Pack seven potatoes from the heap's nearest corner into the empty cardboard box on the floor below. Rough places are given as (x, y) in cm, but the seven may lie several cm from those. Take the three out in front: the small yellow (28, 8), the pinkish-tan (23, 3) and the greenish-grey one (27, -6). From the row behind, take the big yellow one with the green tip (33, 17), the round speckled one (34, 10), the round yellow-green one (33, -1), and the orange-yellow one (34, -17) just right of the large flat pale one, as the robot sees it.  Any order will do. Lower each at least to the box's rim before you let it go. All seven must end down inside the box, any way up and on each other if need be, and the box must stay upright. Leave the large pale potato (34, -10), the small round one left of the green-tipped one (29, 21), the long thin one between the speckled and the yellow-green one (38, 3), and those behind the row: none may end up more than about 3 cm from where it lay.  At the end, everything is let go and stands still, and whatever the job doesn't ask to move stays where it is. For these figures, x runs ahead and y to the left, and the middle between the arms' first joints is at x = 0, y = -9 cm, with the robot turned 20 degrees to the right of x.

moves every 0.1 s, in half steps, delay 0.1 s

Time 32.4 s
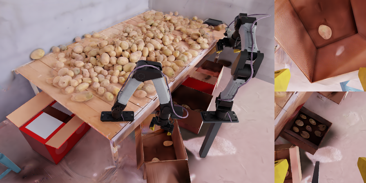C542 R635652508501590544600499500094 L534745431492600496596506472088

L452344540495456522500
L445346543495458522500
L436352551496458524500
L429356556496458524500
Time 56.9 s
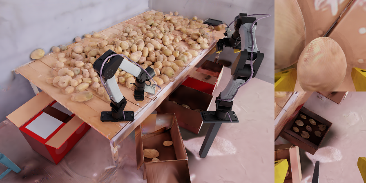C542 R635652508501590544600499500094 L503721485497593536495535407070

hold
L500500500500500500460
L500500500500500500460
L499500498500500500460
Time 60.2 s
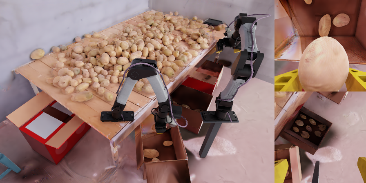C542 R635652508501590544600499500094 L533748432494599510506510401050

L526584476491496489490
L526584478491496489490
L523584481492496491490
L526586481491496489490
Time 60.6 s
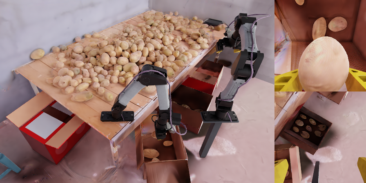C542 R635652508501590544600499500094 L533762430494600506508506401050

L530584483491496489490
L536584483493496488490
L537576485494496487490
L532568489495498488490
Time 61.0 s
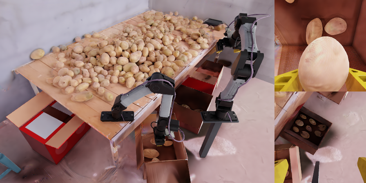C542 R635652508501590544600499500094 L533777428495600502509503400050

L526556491497498490490
L523534494498498491490
L521526493499498493490
L517524496
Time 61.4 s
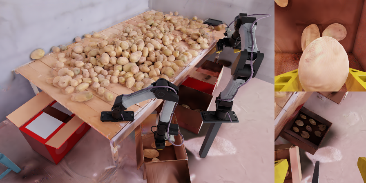C542 R635652508501590544600499500094 L535784428497600500510501400050

L513528497
L506526498
L506522498
L507520496
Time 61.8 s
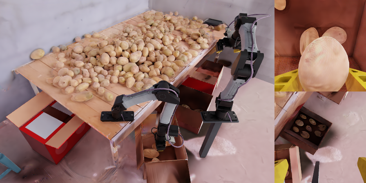C542 R635652508501590544600499500094 L535788427498600500510500400050

L509520498
L506520498
L506516498
L503510497
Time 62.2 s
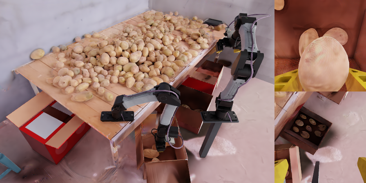C542 R635652508501590544600499500094 L536791427498600500510500400050

L506506498
L504504499
L503504497
hold
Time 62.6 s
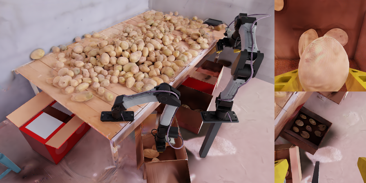C542 R635652508501590544600499500094 L536791427498600500510500400050

hold
hold
hold
hold
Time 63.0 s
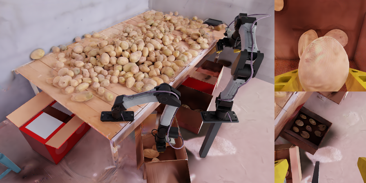C542 R635652508501590544600499500094 L536791427499600500511500401050

L500500500503500500533
L500500500500502500533
L500500500500502500528
hold
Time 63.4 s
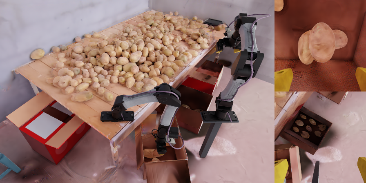C542 R635652508501590544600499500094 L537791427499600500511500401082

hold
hold
L498450504
L498400504
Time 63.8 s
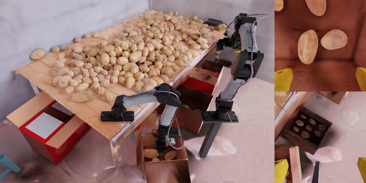C542 R635652508501590544600499500094 L536791427499600500511500401082

L502354509506500501500
L512334511508498501500
L508338522513496503500
L478346533517494512500
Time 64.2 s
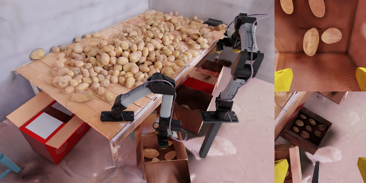C542 R635652508501590544600499500094 L541767427503600501511501401082

L453354547519494520500
L447356555521492522500
L445356569522492523500
L447356577522492521500
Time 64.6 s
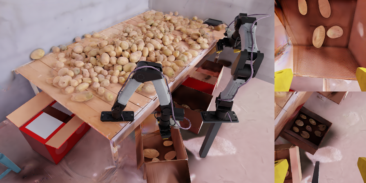C542 R635652508501590544600499500094 L538745433499600509513509401082

L453358588521492519500
L453360594521494519500
L447368606521496519500
L444376611521498519500
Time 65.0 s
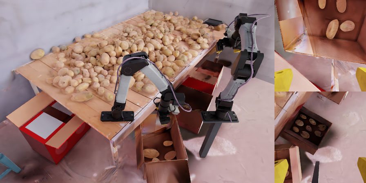C542 R635652508501590544600499500094 L535724446494598517519518403082

L438390616520500517500
L442400618520502517500
L447420609517504514500
L454434598516504513500
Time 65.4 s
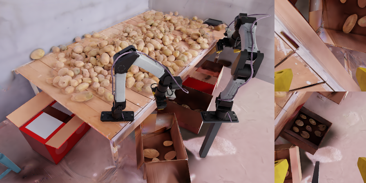C542 R635652508501590544600499500094 L528711464487596524521526406082

L460444590515504511500
L468450584514504507500
L473456577512504505500
L477462566511504504500
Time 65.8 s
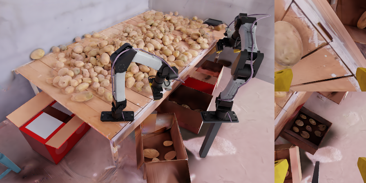C542 R635652508501590544600499500094 L523706477482594528521531407082

L482466557510504502500
L485468548511504501500
L489472537510504500500
L492474535510502500500
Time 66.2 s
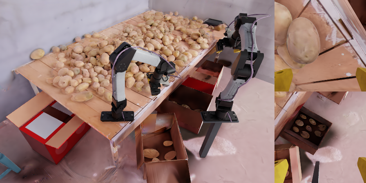C542 R635652508501590544600499500094 L521704483480593530519534408082

L496476532509502498500
L497476534510500497500
L497478534509500495500
L498480533509498495500
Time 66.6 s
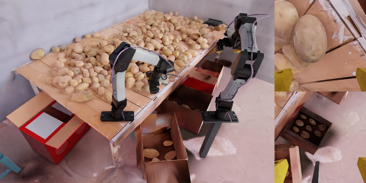C542 R635652508501590544600499500094 L519704486479593531517535408082

L498480533509498495500
L502480527509498495500
L504480520507500496500
L504480517507500496500
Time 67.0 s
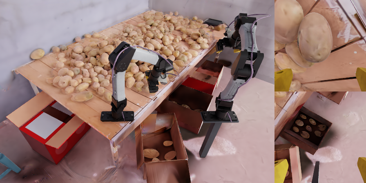C542 R635652508501590544600499500094 L519704487479593532517535408082

L503482516507498496500
L503484516507498496500
L501484514507498496500
L503486513506498498500
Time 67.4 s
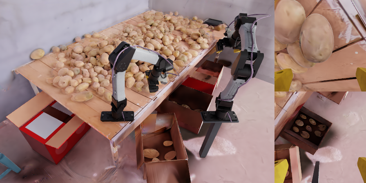C542 R635652508501590544600499500094 L519703488479592533517536408082

L502488509
L501490504
L498496501
hold
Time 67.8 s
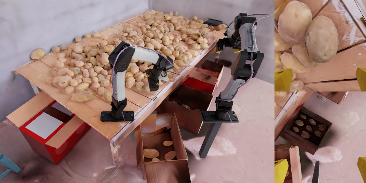C542 R635652508501590544600499500094 L519702490480592534518538409082

hold
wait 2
L492526509498496494500
L487550519497492490500
L482568522494490489500
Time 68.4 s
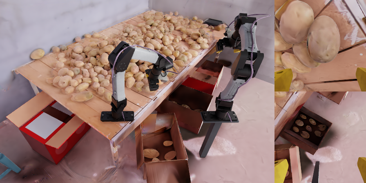C542 R635652508501590544600499500094 L518703492481592535521539410082

L492566515491494489500
L503560510494500489500
L508560506494502492500
L504560502493502498500
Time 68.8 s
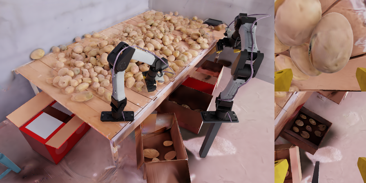C542 R635652508501590544600499500094 L515709495483593534526538411082

L503556500492502499500
L502548499492502499500
L499546496492502499500
L498544494493502501500
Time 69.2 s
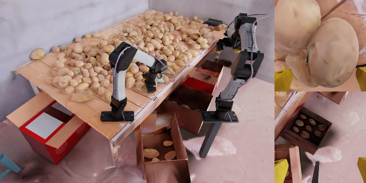C542 R635652508501590544600499500094 L516713497484593534526537411082

L496546493493502501500
L496546493491502502500
L495540491491502502500
L497534490491502502500
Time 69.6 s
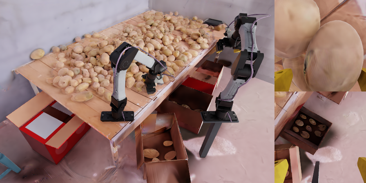C542 R635652508501590544600499500094 L516716498484593534526537411082

L497528487493500501500
L497528487493500501500
L497528487493500501500
L497528487491500502500
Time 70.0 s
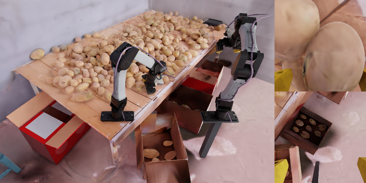C542 R635652508501590544600499500094 L516717498485593534525537411082

L497524487491500502500
L498514491
L499506496
hold
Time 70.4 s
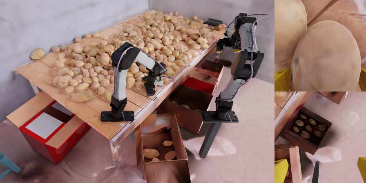C542 R635652508501590544600499500094 L515720496484594531525534409082

hold
hold
hold
L499500498500500500460
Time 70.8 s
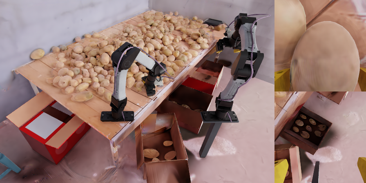C542 R635652508501590544600499500094 L515720496484594531525534409082

L499500498500500500460
L500500497500500500460
L499500496498500501460
L499500496500500500460
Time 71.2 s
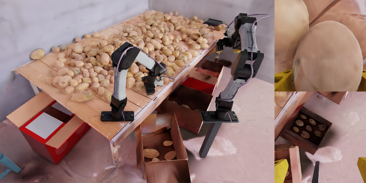C542 R635652508501590544600499500094 L515720497484593532525535410066

L504474483
L510448471
L518438449499498498490
L529430432
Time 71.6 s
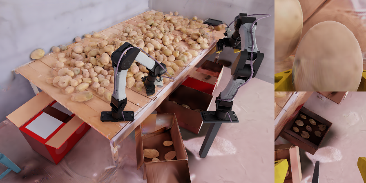C542 R635652508501590544600499500094 L515718492482594528524532409066

L536430431502496493490
L535444429502492490490
L530456426500488490490
L529464422500488490490
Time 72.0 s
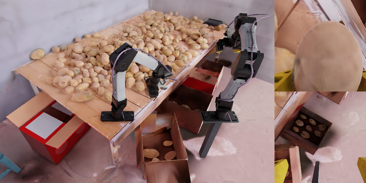C542 R635652508501590544600499500094 L520713479484595527524530408066

L530474420500488490490
L532482422498488488490
L533488424498486488490
L530500426497486490490
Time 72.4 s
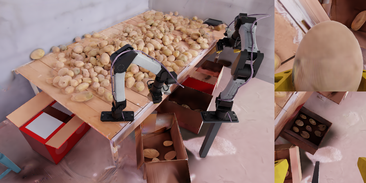C542 R635652508501590544600499500094 L525713466486596523527526407066

L527512426497486490490
L524524426496486493490
L522540430495488494490
L526548434495488494490
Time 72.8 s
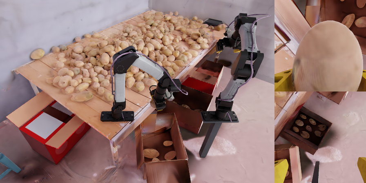C542 R635652508501590544600499500094 L528717453487597519531522407066

L528552440495488491490
L531558443495488488490
L531562446497488487490
L530566449495490488490
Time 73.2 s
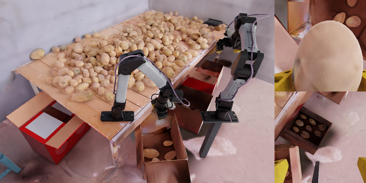C542 R635652508501590544600499500094 L530728443487598515534519408066

L533570455494490487490
L534572459493490485490
L533574462494492484490
L533576462494492484490
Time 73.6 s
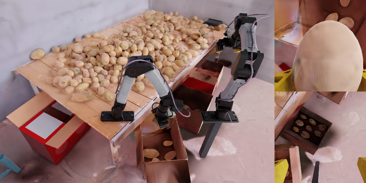C542 R635652508501590544600499500094 L531740437488599511539514409066

L533578465494494484490
L534578469493494485490
L532580473493494485490
L534582475493494485490
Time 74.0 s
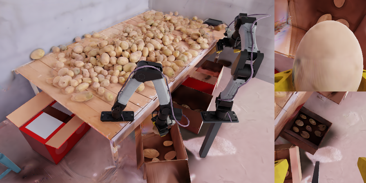C542 R635652508501590544600499500094 L532754432490599507542510410066

L531582474493494485490
L531582477493494485490
L530582480493496485490
L534582482493496482490
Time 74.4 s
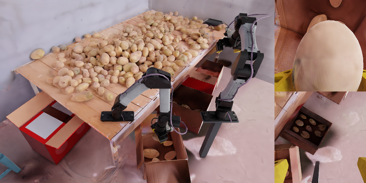C542 R635652508501590544600499500094 L531769430491600503545506411066

L538578484494498484490
L543568486496498483490
L544556487497500484490
L539546488500500487490
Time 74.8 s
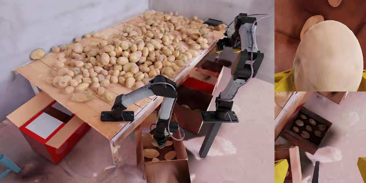C542 R635652508501590544600499500094 L532781429494600500547503412066

L532536489500502490490
L525526492501502492490
L519520495502502493490
L516518494
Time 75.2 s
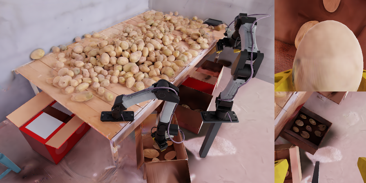C542 R635652508501590544600499500094 L534786428497600499547501412066

L516520494
L516518494
L516518497
L516518497
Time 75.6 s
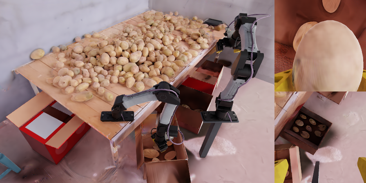C542 R635652508501590544600499500094 L534789428497600499547501412066

L514514499
L513508497
L513502497
L513502497
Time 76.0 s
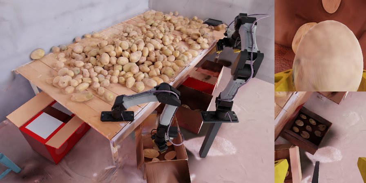C542 R635652508501590544600499500094 L535791428497600499547501412066

L513502497
L513502497
L510500500
L505500503
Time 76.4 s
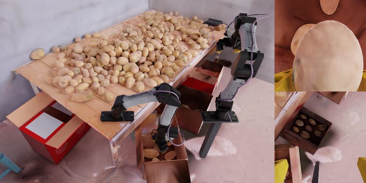C542 R635652508501590544600499500094 L536791427499600499546500411066

L501500504
L501500504
hold
hold
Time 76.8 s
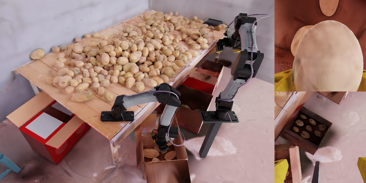C542 R635652508501590544600499500094 L536791427499600500546501411066

hold
hold
hold
L497500500498500501529
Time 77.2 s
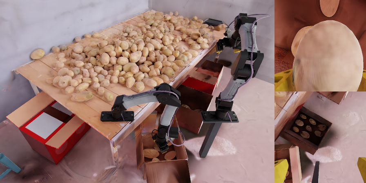C542 R635652508501590544600499500094 L537791427499600501546501411066

L497500500498500501529
L497500500498500501525
hold
hold
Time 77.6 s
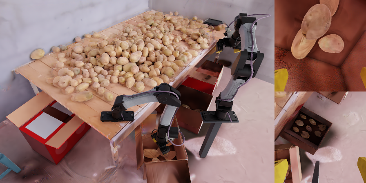C542 R635652508501590544600499500094 L537791427499600501546501411094

hold
L497452500
L497402500
L500356503500498500500
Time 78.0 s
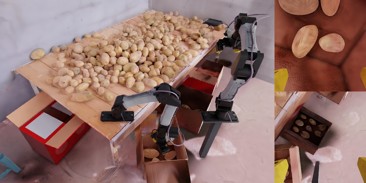C542 R635652508501590544600499500094 L534787428497600501546502411094

L511336504502498499500
L508338509504496499500
L484346518506494508500
L461352532510492515500
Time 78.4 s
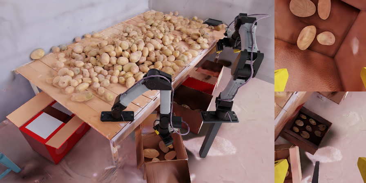C542 R635652508501590544600499500094 L540761427503600501547499411094

L457354539511490517500
L451354548513490515500
L452354552513490515500
L456352560511492514500
